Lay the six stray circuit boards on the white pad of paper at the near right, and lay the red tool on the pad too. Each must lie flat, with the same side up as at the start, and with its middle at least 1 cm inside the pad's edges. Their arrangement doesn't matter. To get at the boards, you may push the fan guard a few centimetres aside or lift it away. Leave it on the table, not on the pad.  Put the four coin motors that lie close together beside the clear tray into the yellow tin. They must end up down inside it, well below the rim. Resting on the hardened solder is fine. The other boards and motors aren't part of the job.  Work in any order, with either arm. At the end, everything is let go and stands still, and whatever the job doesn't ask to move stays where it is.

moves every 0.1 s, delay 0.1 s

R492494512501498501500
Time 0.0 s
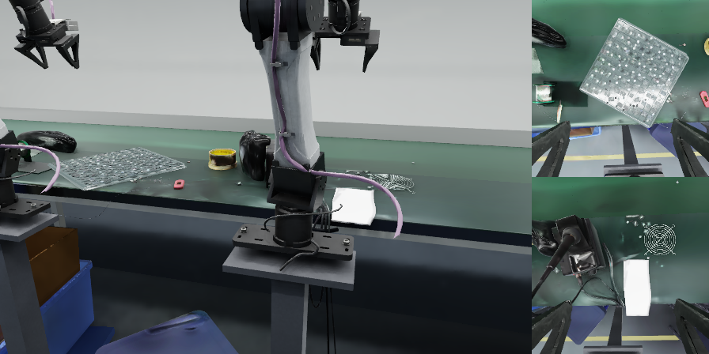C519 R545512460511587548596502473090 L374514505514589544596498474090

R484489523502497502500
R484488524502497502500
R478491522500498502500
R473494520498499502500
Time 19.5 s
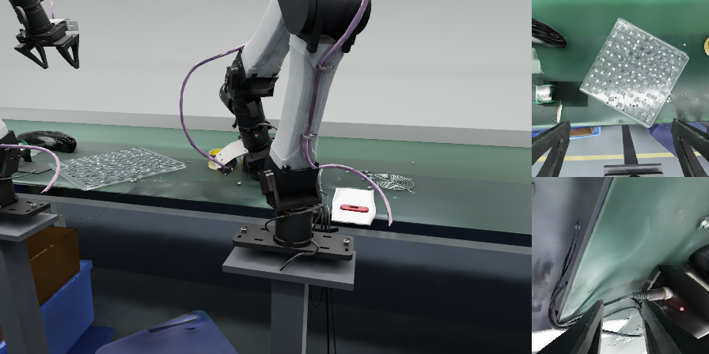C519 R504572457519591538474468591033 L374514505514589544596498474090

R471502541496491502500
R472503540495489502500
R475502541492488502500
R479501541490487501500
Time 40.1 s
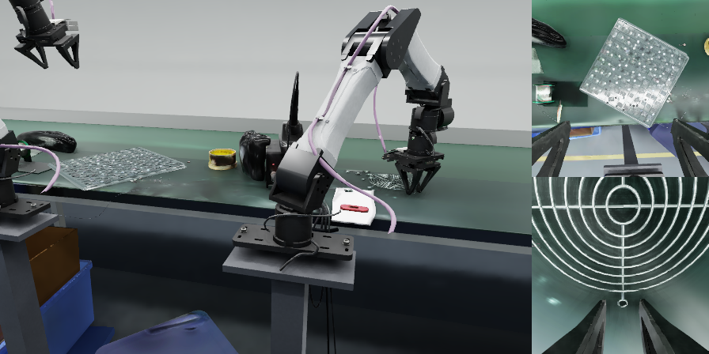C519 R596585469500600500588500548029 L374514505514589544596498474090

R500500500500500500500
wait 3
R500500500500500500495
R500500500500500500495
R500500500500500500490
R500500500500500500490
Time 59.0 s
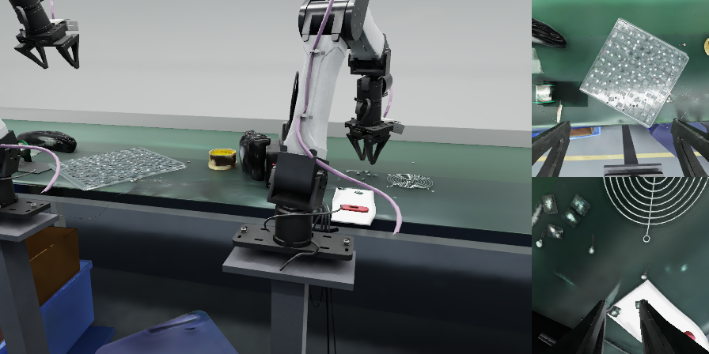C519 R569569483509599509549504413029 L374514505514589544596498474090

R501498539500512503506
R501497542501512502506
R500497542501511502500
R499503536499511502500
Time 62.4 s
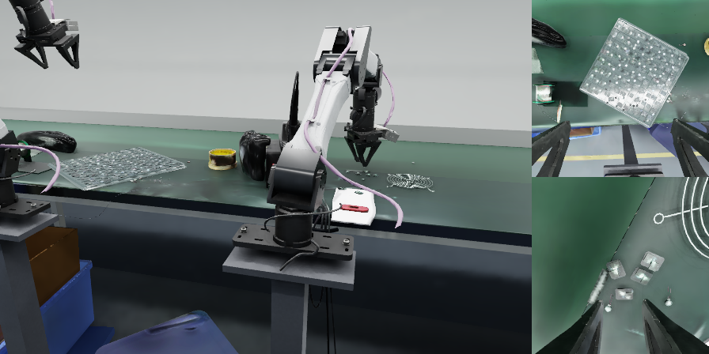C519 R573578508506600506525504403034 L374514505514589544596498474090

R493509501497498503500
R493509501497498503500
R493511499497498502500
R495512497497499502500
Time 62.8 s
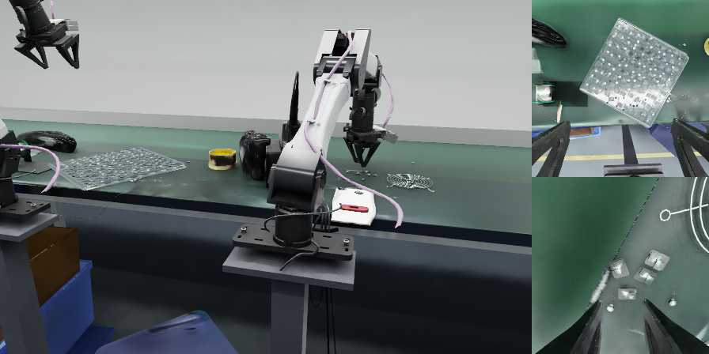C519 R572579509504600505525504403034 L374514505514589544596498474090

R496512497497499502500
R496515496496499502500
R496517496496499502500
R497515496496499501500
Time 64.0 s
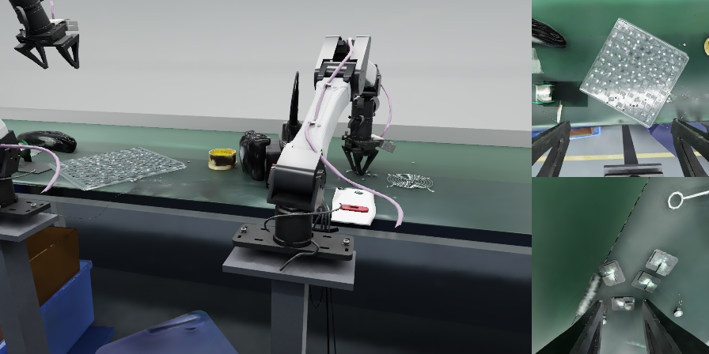C519 R571585507502600500526500403034 L374514505514589544596498474090

R497516496496499502500
R496518495496499502500
R496521494495500502500
R496522494495500502500
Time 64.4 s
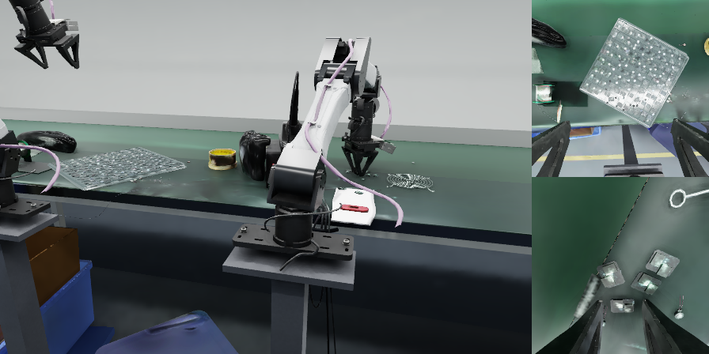C519 R570586507501600500526500403034 L374514505514589544596498474090

R495525493494500502500
R500500500500500500500
hold
hold
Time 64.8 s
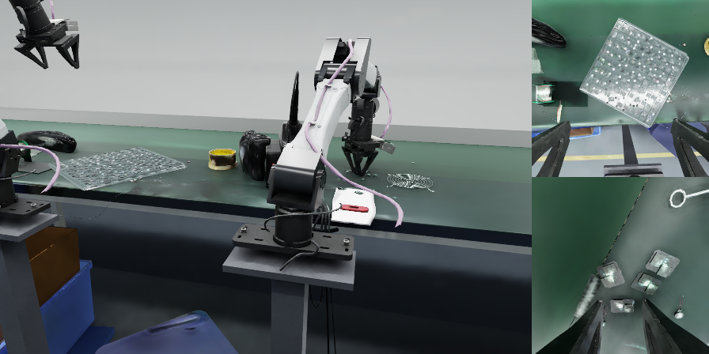C519 R570586507501600500526499403034 L374514505514589544596498474090

hold
R500501500500500500495
R500501500500500500495
R500501500500500500490
R500501500500500500490
R500501500500500500490
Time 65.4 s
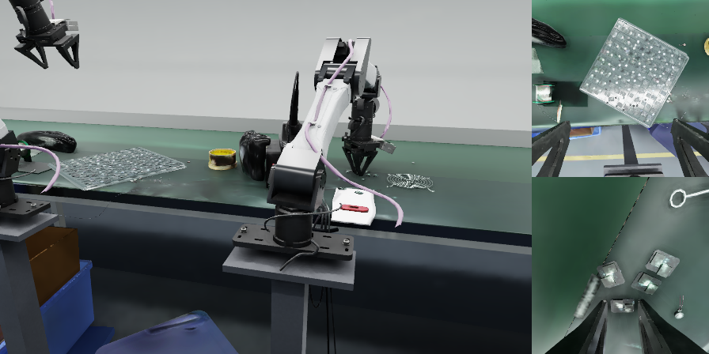C519 R570586507501600500526499403022 L374514505514589544596498474090

R500501500500500500490
R500501500500500500491
R500501500500500500491
R500501500500500500495
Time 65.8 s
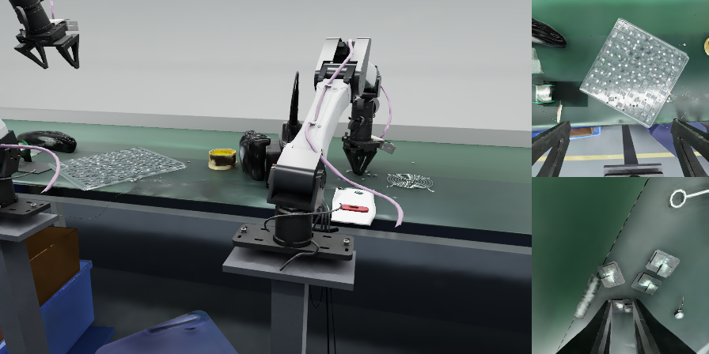C519 R571586507501600500526500403018 L374514505514589544596498474090

R500501500500500500495
R500501500500500500495
R500501500500500500505
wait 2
R500492501501500499490
R501484503503500498490
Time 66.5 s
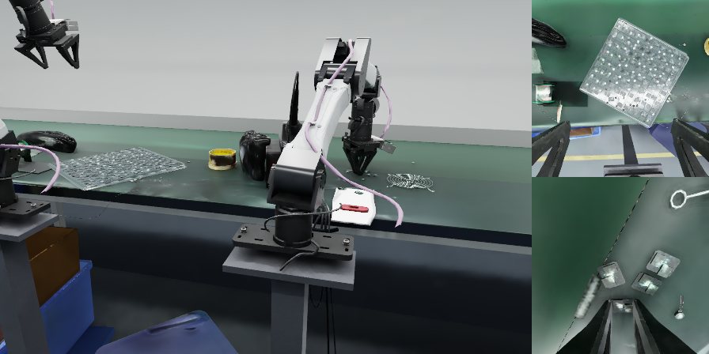C519 R571586507501600500526500403018 L374514505514589544596498474090

R501469501505501498490
R500454500506502497490
R494444483507505496490
R489439466508508496490
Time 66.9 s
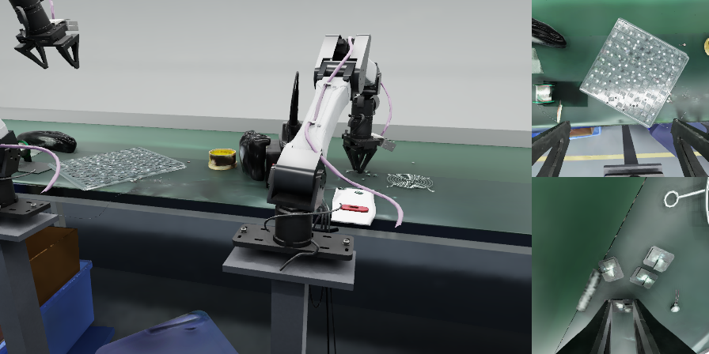C519 R570580506502600502526502403018 L374514505514589544596498474090

R485453455505509497490
R490467461505509497490
R493483466503509497490
R497493478502507498490
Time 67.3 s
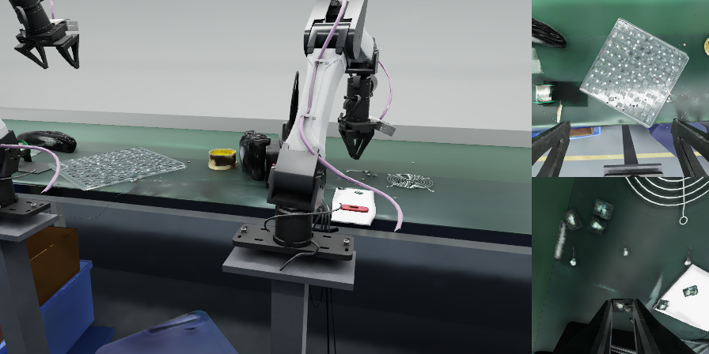C519 R562570490503600503520502402018 L374514505514589544596498474090

R497492476502507498490
R497489472502508497490
R494487462501509498490
R498485474502508497490
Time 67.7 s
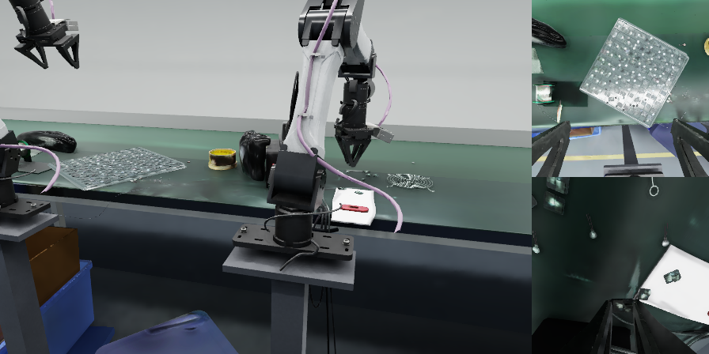C519 R559572482501600500516500401018 L374514505514589544596498474090

R499489475502507497490
R497495471501508497490
R493499460499508498490
R498495471500507497490
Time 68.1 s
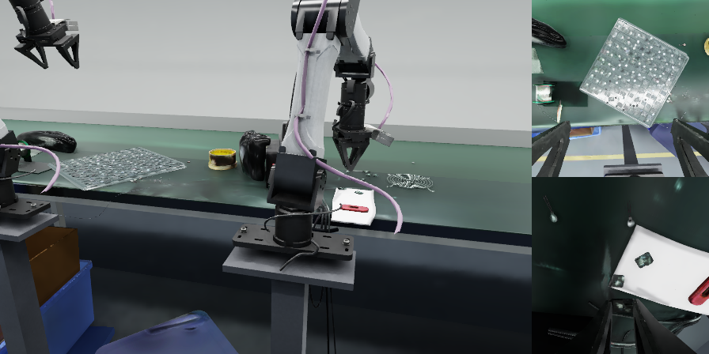C519 R554572469500600498511498401018 L374514505514589544596498474090

R501502481502507496490
R503510488502507496490
R502517485501507496490
R505514488502507496490
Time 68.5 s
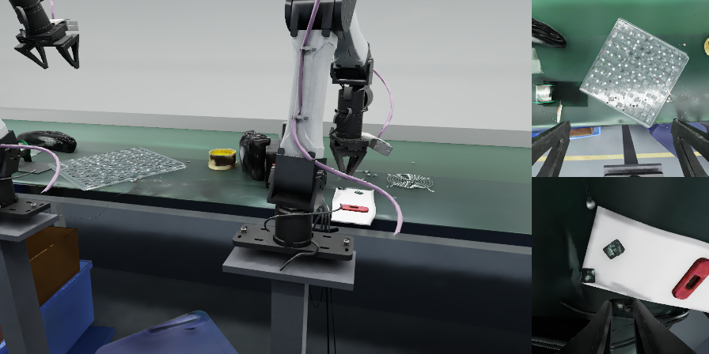C519 R552575463500600497508497400018 L374514505514589544596498474090

R507506494503506495490
R510502500504505495490
R510501503503504495490
R509502502502504496490
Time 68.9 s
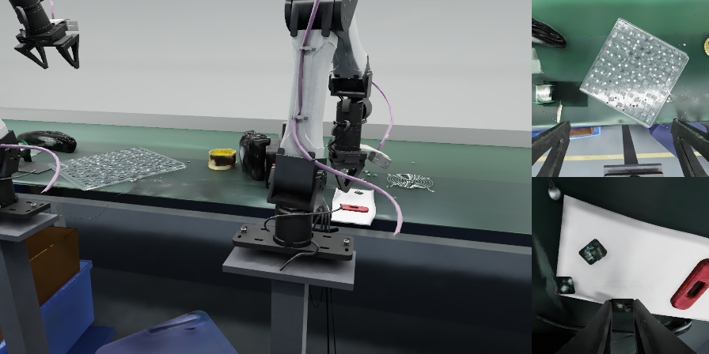C519 R552581461500600498505498400018 L374514505514589544596498474090

R508504500501504496490
R507506498500504497490
R506507497500503497490
R506508497499503497490
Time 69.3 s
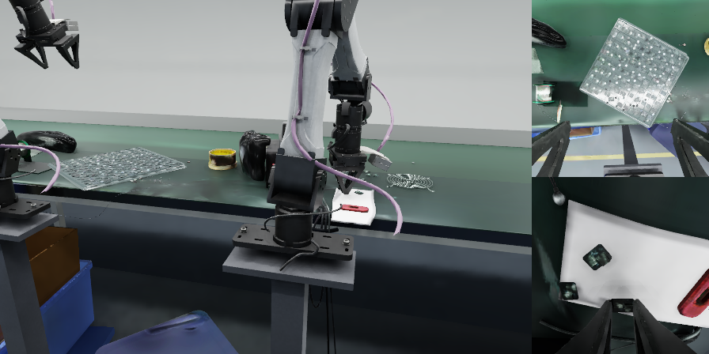C519 R552582462502600500504500400018 L374514505514589544596498474090

R506507497499503498490
R507504497499503498490
R506502497499503498490
R506500497498503498490
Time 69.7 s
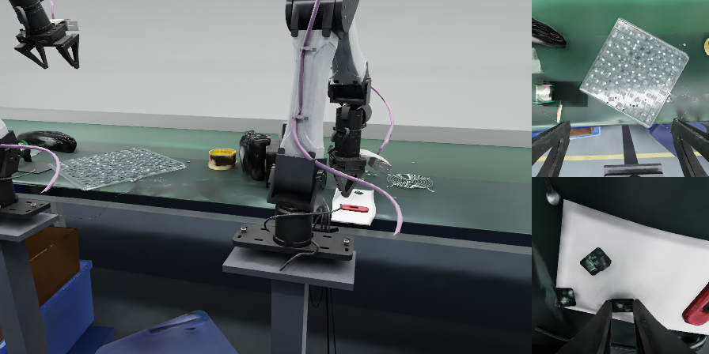C519 R552584462502600501503501400018 L374514505514589544596498474090

R505500496498503498490
R505500496498503498490
R505500496498502498490
R504500497
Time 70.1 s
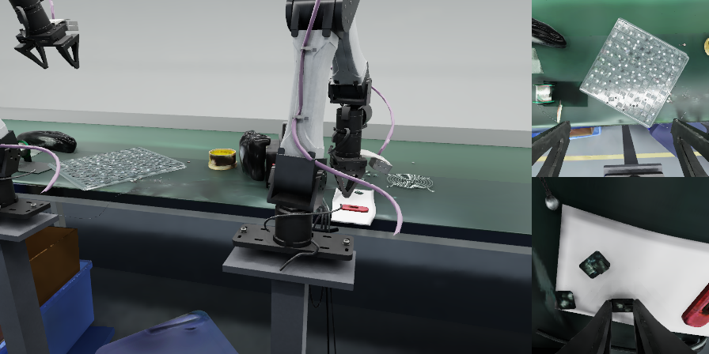C519 R553584461503600500502500400018 L374514505514589544596498474090

R502500498
hold
hold
hold
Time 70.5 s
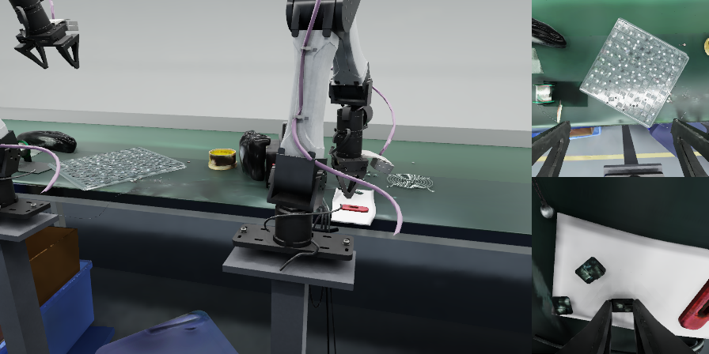C519 R554584461504600499501499400018 L374514505514589544596498474090

hold
hold
hold
hold
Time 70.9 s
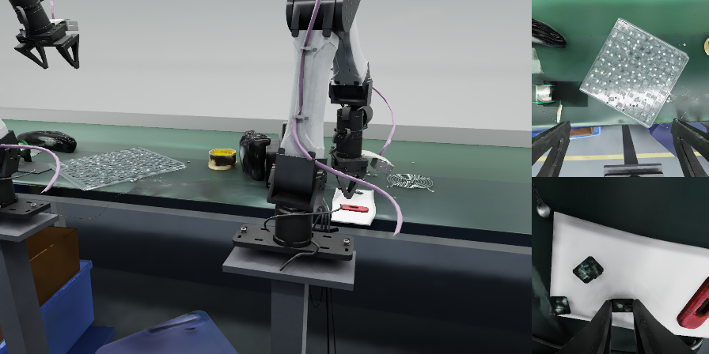C519 R553584460504600498501498400018 L374514505514589544596498474090

R500499502
R500499502501500500514
R500499502501500500511
R500499501501500500508
hold
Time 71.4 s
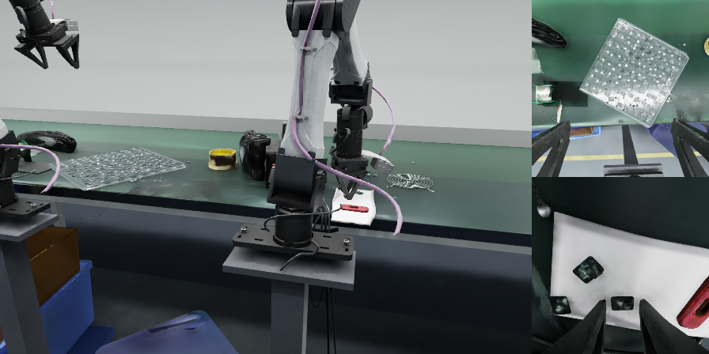C519 R553584460504600499501498400029 L374514505514589544596498474090

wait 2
R502491504504500499500
R503482508507500497500
R506468512506501497500
R509455515505502497500
R515460524503504497500
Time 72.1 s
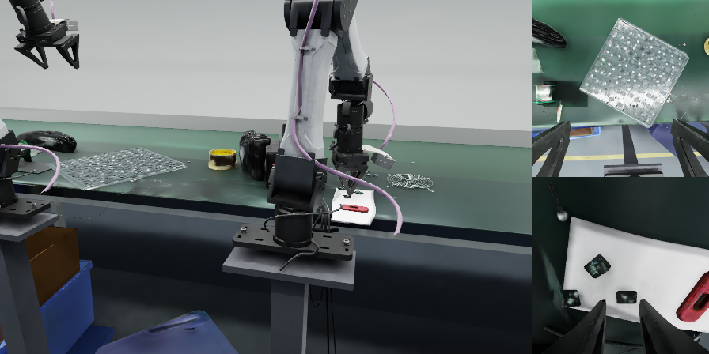C519 R555578464506600503501503400029 L374514505514589544596498474090

R518472526501505497500
R519485526498506498500
R514498515496504500500
R515502516496504499500
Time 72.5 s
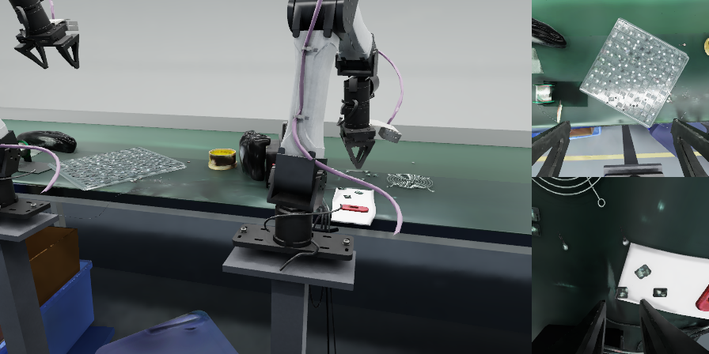C519 R561569474510599507497508400029 L374514505514589544596498474090

R517502520497505498500
R524501530498506497500
R520502524498505498500
R519503522498505498506
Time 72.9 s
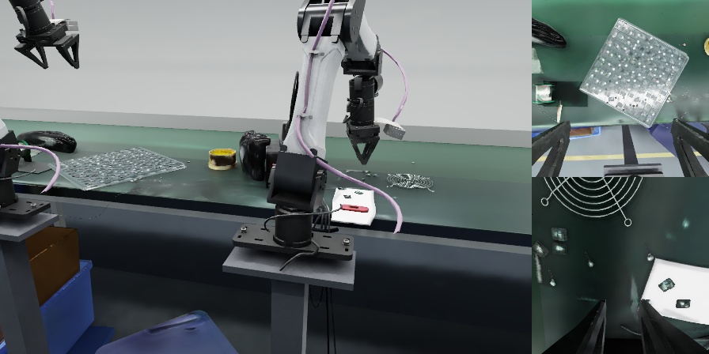C519 R568569485512599507493508401029 L374514505514589544596498474090

R520503522497505498506
R524503529498505497500
R520504521498504497500
R518509517496505498500
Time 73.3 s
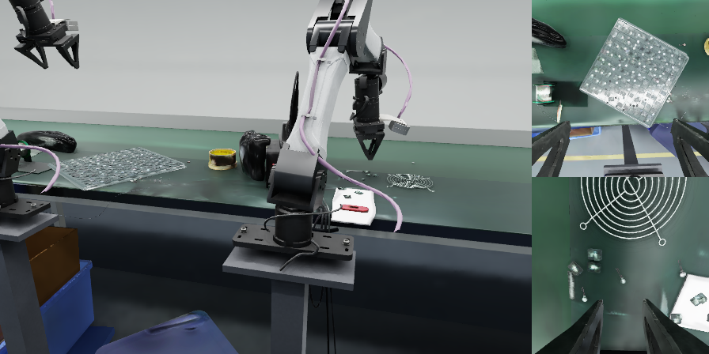C519 R575569496515599507489509401034 L374514505514589544596498474090

R516512515495505499500
R518514518496505499500
R515516513495504500500
R510512505495504500500
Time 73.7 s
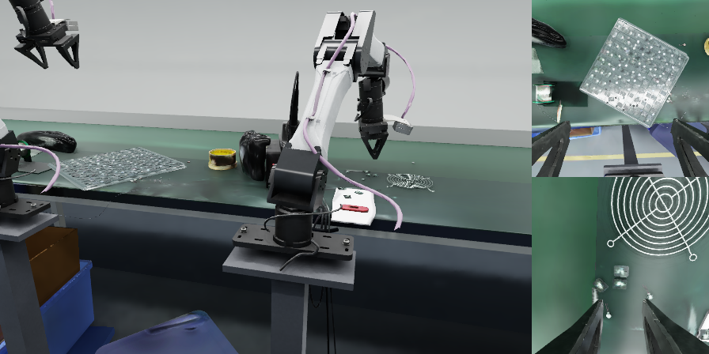C519 R580571502516599506486508401034 L374514505514589544596498474090

R506513500495503500500
R503514496496502500500
R503515496496502500500
R503516497497502500500
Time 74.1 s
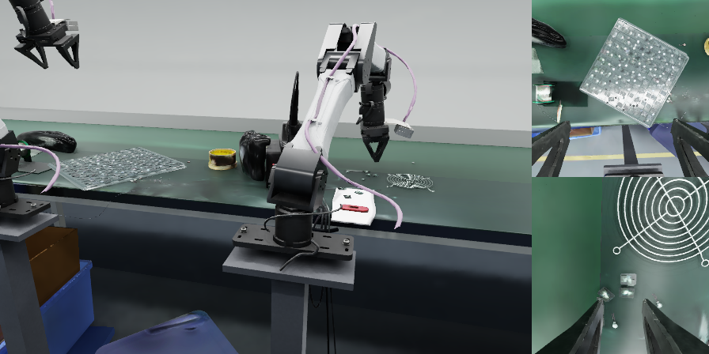C519 R581574504516599503484506402034 L374514505514589544596498474090

R504517498497502499500
R504516499
R505515500
R504514500
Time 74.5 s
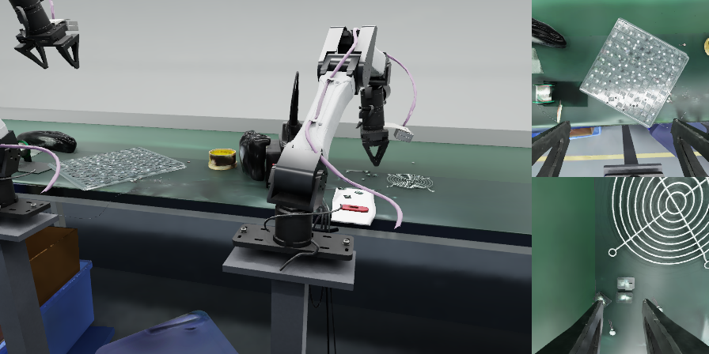C519 R581577504515599501483504402034 L374514505514589544596498474090

R504513500
R503511499
R503510499
R503509498
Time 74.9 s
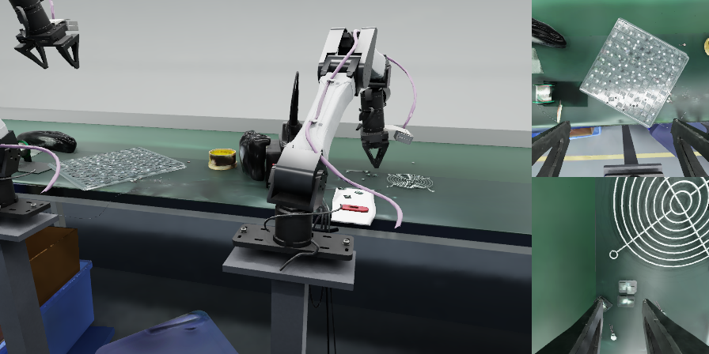C519 R582578504515599501483504402034 L374514505514589544596498474090

R502509498
R502509498
R502508498
R501507497
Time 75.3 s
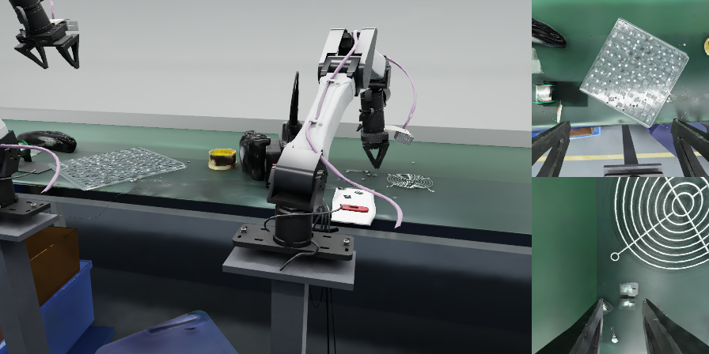C519 R582579504516599501482504402034 L374514505514589544596498474090

R500504498
R500501498
hold
hold
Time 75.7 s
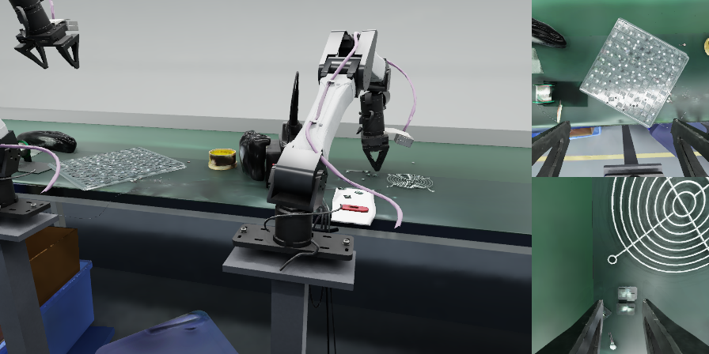C519 R582580504517599500482503402034 L374514505514589544596498474090

R501502499499501501500
R501505498499503501500
R502506498498504502500
R501506498498503502500
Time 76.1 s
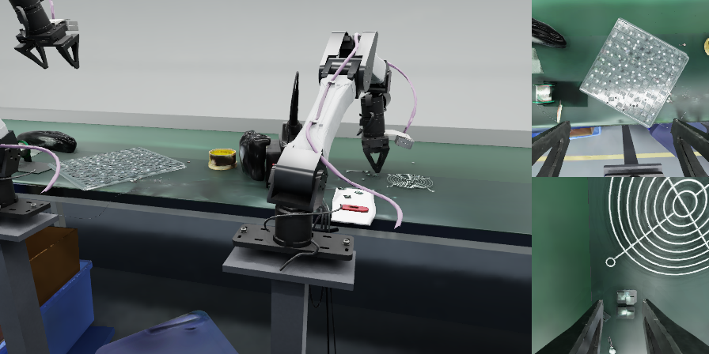C519 R583582503516599498480502402034 L374514505514589544596498474090

R500504499
R499501499
R498502499499500501500
R497504499
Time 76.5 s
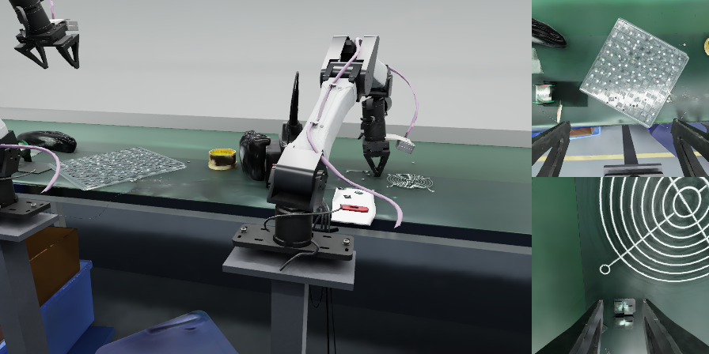C519 R583584503515599497479500402034 L374514505514589544596498474090

R497506499498500502500
R497508498498500502500
R497509498497500502500
R497508498498500502500
R496511497497500502500
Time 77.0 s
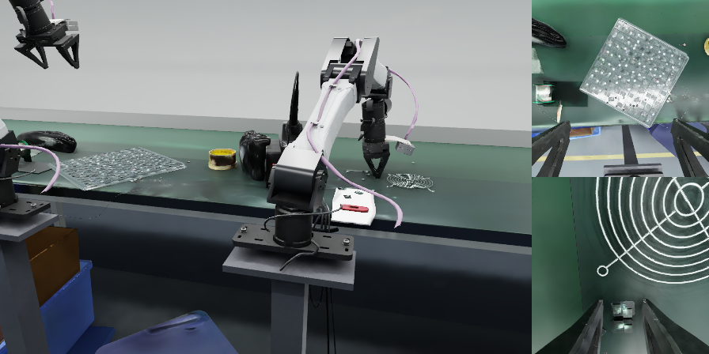C519 R583585503514599496478499402034 L374514505514589544596498474090

R496514496497500502500
R496515496496500502500
R495518495496500503500
R500500500500500500500
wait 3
R500501500500500500495
R500501500500500500495
R500501499500500500490
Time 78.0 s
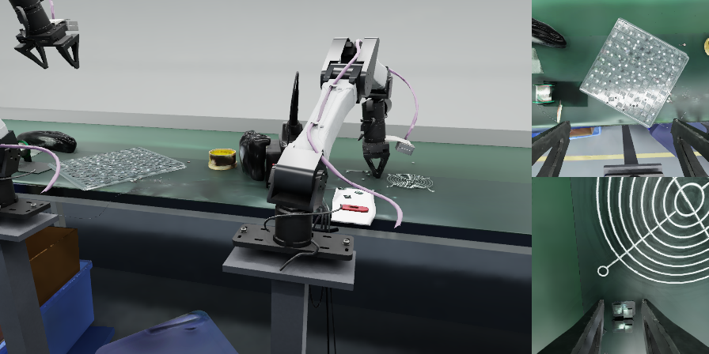C519 R583585503515599497478500402030 L374514505514589544596498474090

R499501499499500500490
R499501498499500501490
R498501498499500501490
R498501499499500501491
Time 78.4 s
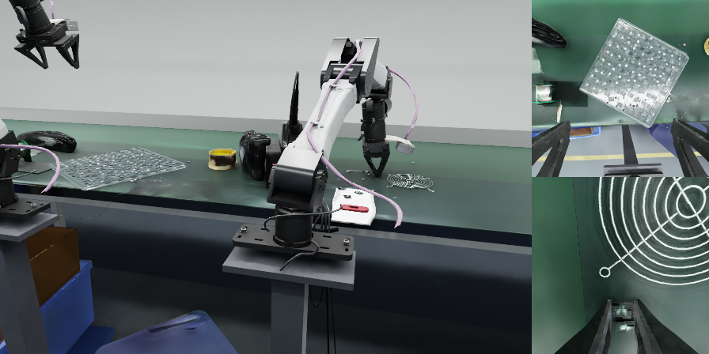C519 R583585503515599497478500402018 L374514505514589544596498474090

R498501498499500501491
R498501498499500501495
R498501499499500501495
R499501498499500501495
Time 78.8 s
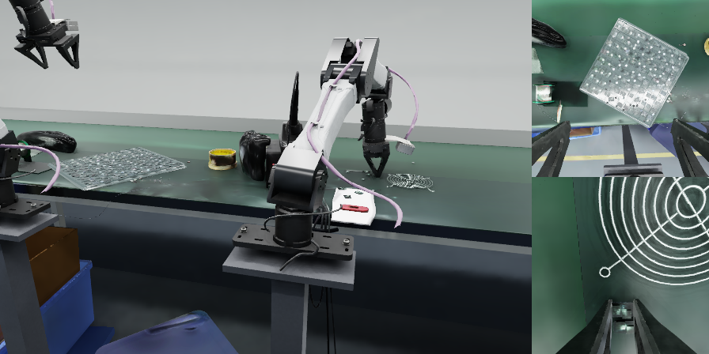C519 R583585503515599497478500402018 L374514505514589544596498474090

R499500499499500501505
R499500499
hold
hold
hold
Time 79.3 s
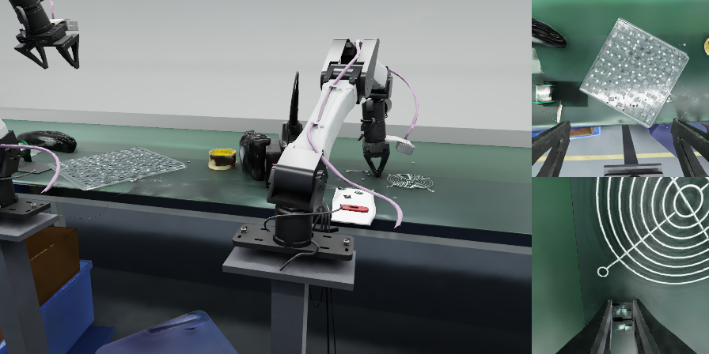C519 R583585503515599496478499402018 L374514505514589544596498474090

hold
hold
R501492503503500499490
R502484504504500498490
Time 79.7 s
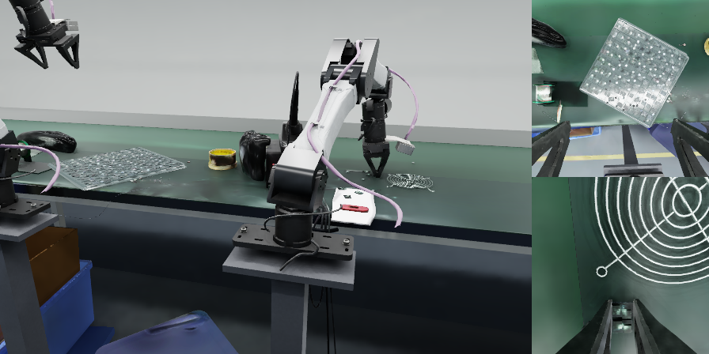C519 R583585502514599495478499402018 L374514505514589544596498474090

R501469503505497498490
R500455501505495497490
R493444485506490497490
R487434472508485496490
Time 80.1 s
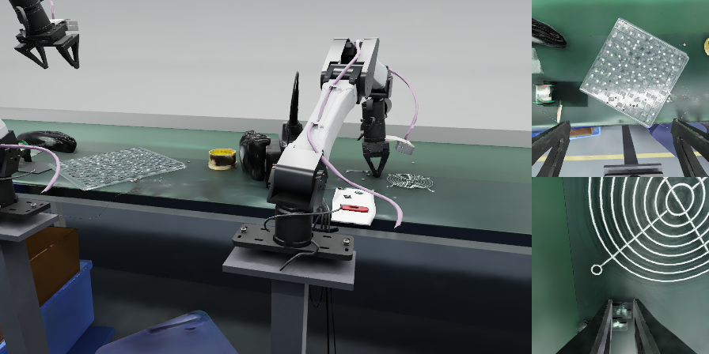C519 R582583500513599493480496402018 L374514505514589544596498474090

R485441465508484496490
R489453472510484495490
R491472477510484495490
R494484488508487496490
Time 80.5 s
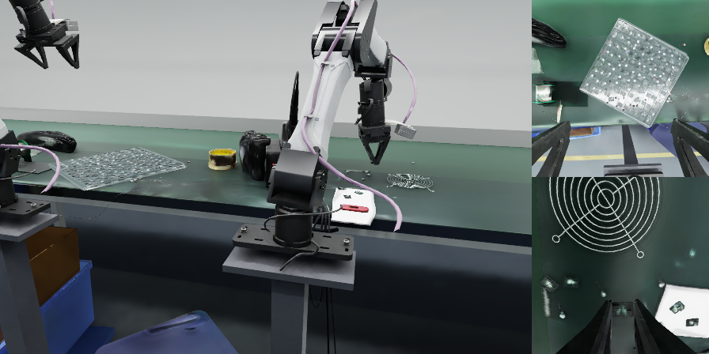C519 R575571484513599494493495400018 L374514505514589544596498474090

R494485488508488496490
R494482487509487496490
R489481476509486496490
R494478487509489496490
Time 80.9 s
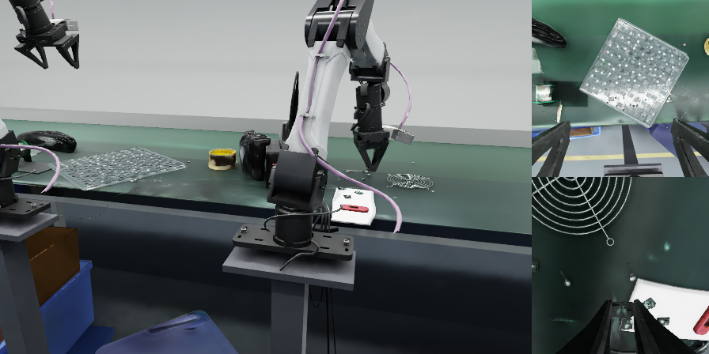C519 R571573475512599493502493400018 L374514505514589544596498474090

R495482488510489496490
R493489486509488496490
R487495473507486497490
R490501480507486496490
